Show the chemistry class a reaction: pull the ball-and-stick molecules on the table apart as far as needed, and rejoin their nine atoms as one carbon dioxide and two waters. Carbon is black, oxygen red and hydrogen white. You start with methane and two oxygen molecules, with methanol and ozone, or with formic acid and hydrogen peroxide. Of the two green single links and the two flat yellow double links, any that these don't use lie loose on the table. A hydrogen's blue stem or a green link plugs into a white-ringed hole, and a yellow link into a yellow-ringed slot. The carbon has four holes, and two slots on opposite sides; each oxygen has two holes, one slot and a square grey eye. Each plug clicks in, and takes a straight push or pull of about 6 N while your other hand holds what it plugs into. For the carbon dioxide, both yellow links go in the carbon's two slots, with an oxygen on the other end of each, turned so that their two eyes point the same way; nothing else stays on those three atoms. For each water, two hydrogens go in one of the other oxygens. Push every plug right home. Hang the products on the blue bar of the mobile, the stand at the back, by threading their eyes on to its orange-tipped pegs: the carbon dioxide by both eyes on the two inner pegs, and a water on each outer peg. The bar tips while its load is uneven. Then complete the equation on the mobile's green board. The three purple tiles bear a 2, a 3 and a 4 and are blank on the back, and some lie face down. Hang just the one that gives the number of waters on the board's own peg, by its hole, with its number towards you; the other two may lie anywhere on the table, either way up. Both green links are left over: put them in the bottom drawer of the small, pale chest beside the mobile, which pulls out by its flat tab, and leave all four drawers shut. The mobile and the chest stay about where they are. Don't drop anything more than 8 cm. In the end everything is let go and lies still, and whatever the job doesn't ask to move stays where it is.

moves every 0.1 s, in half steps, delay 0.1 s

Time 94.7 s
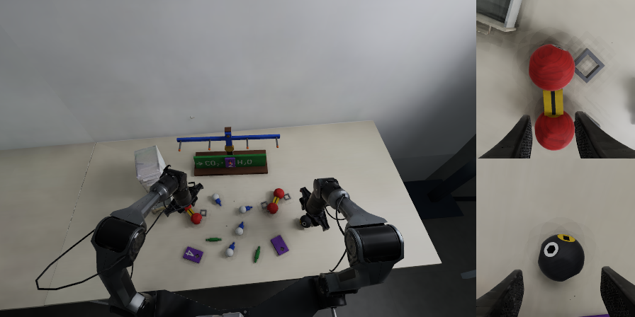C556 R558731336493600501535503406063 L446732346498600499573502568035

L502536506
L504532506500500500500
L504528506
L502528506
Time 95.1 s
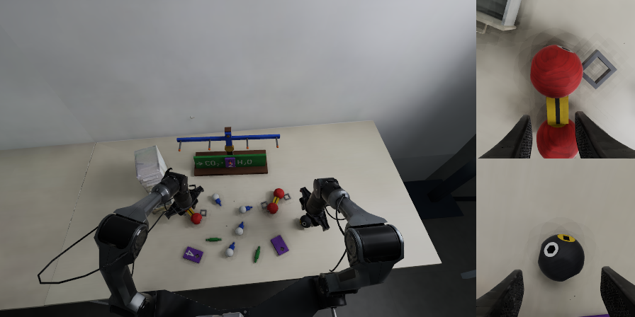C556 R558731336493600501535503406063 L446737346498600498573503569035

L502528504
L502526504
L502526504
L504526504
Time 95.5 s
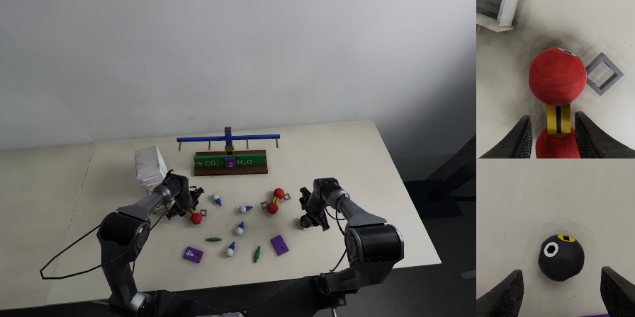C556 R558731336493600501535503406063 L446740346498600497572503569035

L504522504
L504516504
L504510504
L502510504
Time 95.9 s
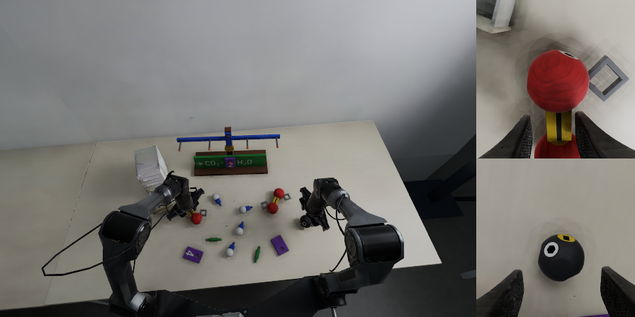C556 R558731336493600501535503406063 L446742346498600498572503569035

L502510504
L504508502
L502506502
L502504502
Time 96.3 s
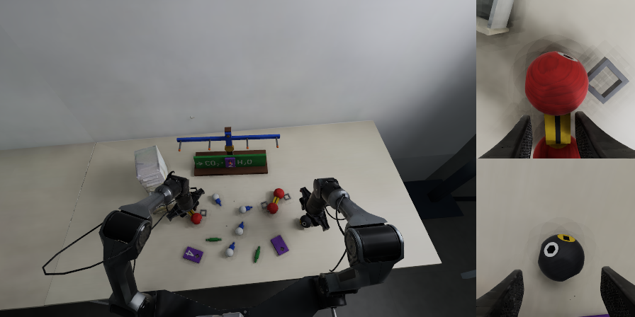C556 R558731336493600501535503406063 L446743347498600498572503569035

hold
hold
hold
L500500500500500500465
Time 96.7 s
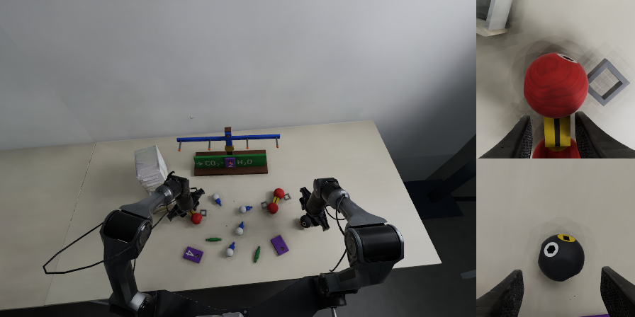C556 R558731336493600501535503406063 L446743347498600498572503569035

L500500500500500500465
L500500500500500500480
L500500500500500500482
L500500500498500500482
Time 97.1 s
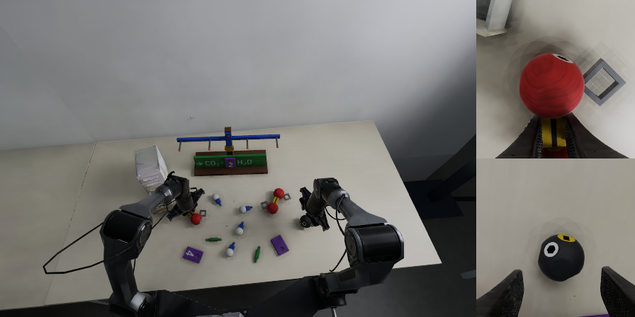C556 R558731336493600501535503406063 L446743347498600498572503569019

L500500500500500500482
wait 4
R482498505504496502500 L502484498
R465496509508492505500 L502468498
R439492511515488509500 L519460493498496494490
R419490514519486513500 L535452493499492488490
R413490513521486516500 L545452489499490486490
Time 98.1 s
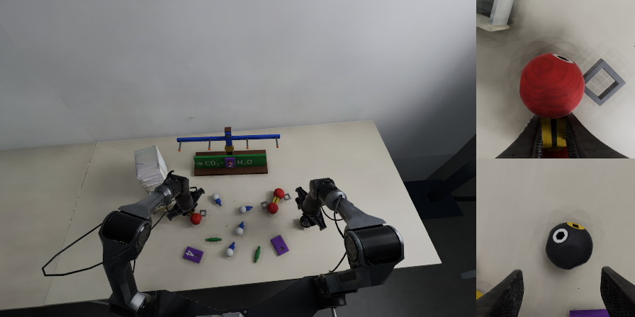C556 R553730337492600505540508409063 L447741346500600497572502570019

R411492505519486517500 L559462484497484482490
R412490497519486519500 L570472481496482478490
R410488495519486519500 L576478478494480475490
R408486491517486519500 L578478478492478475490
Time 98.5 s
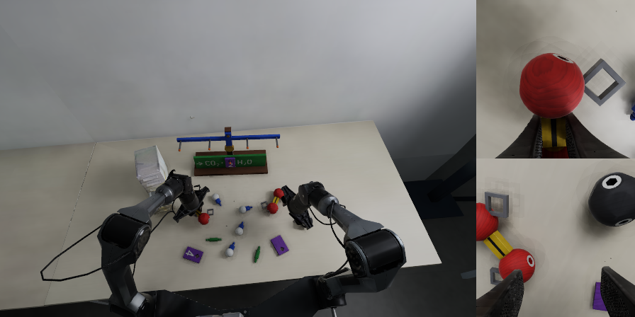C556 R539728338482597516548522415063 L456737344510599495566498575019

R409484487517486519500 L578476478492478475490
R411484483516488521500 L578476478492478475490
R413482477514488521500 L576474478492478475490
R416480473514488523500 L576472478490478475490
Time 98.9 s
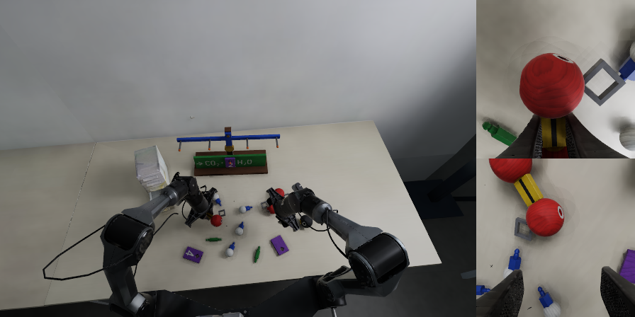C556 R524724337471593523553536423063 L469735340523597491556495583019

R416478471514488523500 L574472476490478475490
R424478468512488521500 L570472477490480477490
R434480469511490519500 L560472481492482479490
R446484472507492517500 L551474484493484483490
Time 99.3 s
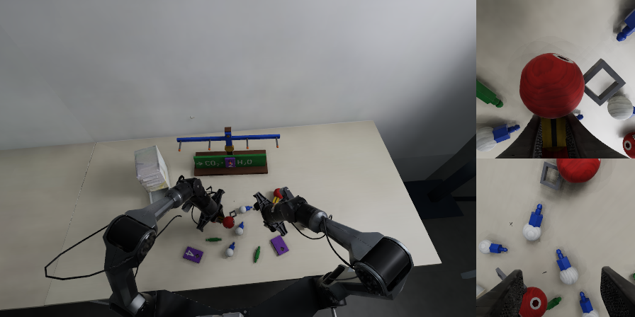C556 R510720332457586527554549432063 L481732336537592487544495590019

R458488477505496514500 L541476489495486486490
R465492481503496512500 L535478491495488490490
R477496486503498508500 L525482494497492492490
R483498489502498506500 L520482496499494492490
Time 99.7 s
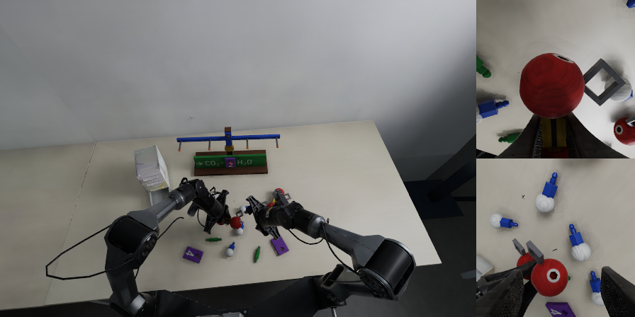C556 R504718329451583528553554435063 L486731334543589486539496592019

R485498489502498506500 L518482497501494492490
R485498487502498506500 L518484495500494494490
R485496487504498506500 L518484495498496494490
R485496489504498506500 L518482495498496494490
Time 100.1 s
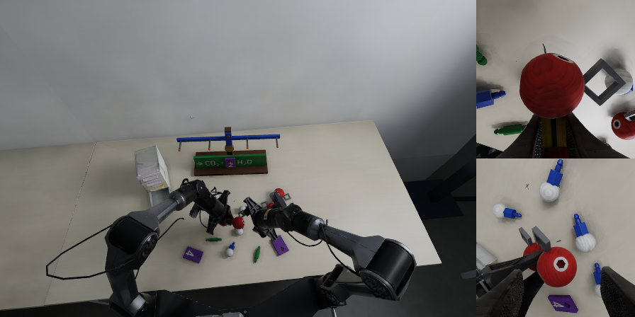C556 R501717327449581528553556436063 L488730334545588486536497593019

R485498489502500506500 L518482495498494494490
R490500493 L514484497500496494490
R496502496 L510484499
R498504498 L506486500
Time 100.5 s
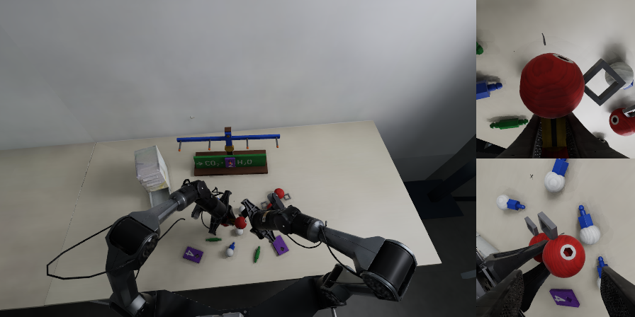C556 R499716326447580528553558438063 L490729333548587486533497594019

R500504498 L504486500
R500504498 L504486500
R500504498 L504486500
L504490500
